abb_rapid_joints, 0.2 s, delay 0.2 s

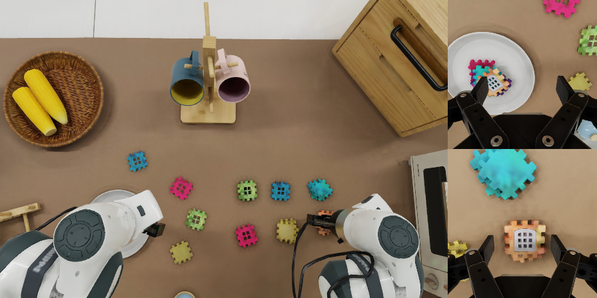R joints -11 -4 23 -152 5 148 19, 412 -288 19, 0 3 -100, -14 -99 -3, 76. L joints -13 -8 -12 -139 -2 131 -3, 434 213 116, -1 2 -100, -32 -95 -2, 87. Camera 487 4 911, 15 -1 -99, -2 -100 1
T_ROB_R: MoveAbsJ [-10.8,-4.5,22.9,-151.8,4.5,147.6,18.6], vmax, fine, tool0;
T_ROB_R: g_MoveTo 75.9;
T_ROB_L: MoveAbsJ [-12.8,-8.2,-12.1,-138.8,-2.2,130.8,-3.2], vmax, fine, tool0;
T_ROB_L: g_MoveTo 87.0;

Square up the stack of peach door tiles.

T_ROB_R: MoveAbsJ [-11.1,-3.6,22.9,-151.9,4.0,148.7,18.4], vmax, fine, tool0;
T_ROB_L: g_MoveTo 87.1;
